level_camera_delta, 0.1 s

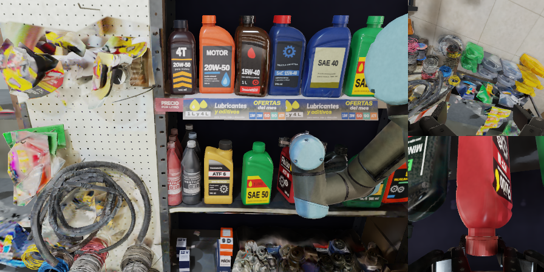R 320 383 858, 27 31 91, -96 0 28, 41. L -587 188 299, -15 88 46, -95 1 -32, 88. Camera 614, 0 39 92, 100 0 0

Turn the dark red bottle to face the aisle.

R499501500500478500460 L500500500500500500501
